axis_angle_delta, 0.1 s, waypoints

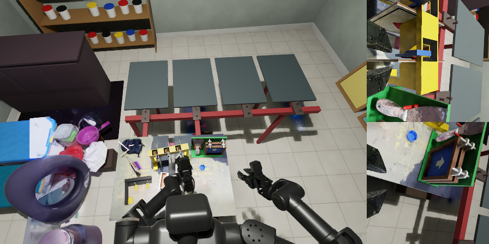R 313 -353 232, 55 17 -82, 29 -96 0, 30. L 442 13 167, 80 12 -59, 14 -99 -1, 26. Camera 66 -2 1351, 48 0 -88, -4 -100 -2

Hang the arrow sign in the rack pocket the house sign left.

right position: 0.1 0.0 -0.1; rotation: 0.48 0.88 0.02 0.6; gripper: 3.0
left position: -4.0 1.2 0.0; rotation: -0.86 0.49 -0.14 0.7; gripper: 2.6
